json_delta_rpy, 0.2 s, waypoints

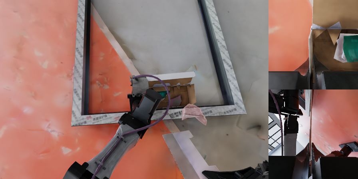R 204 -181 260, 59 47 -66, -70 -11 -71, 2. L 481 -3 44, 76 5 -65, 9 -100 3, 2. Camera 222 16 810, 38 0 -93, 0 -100 0

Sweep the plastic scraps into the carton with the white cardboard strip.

{"right": {"position": {"x": -0.3, "y": -0.1, "z": -0.4}, "rotation": {"roll": 0.1, "pitch": 0.1, "yaw": 0.0}, "grip": 0.00}, "left": {"position": {"x": 6.4, "y": 0.6, "z": 7.0}, "rotation": {"roll": -0.2, "pitch": -0.2, "yaw": 0.0}, "grip": 0.01}}
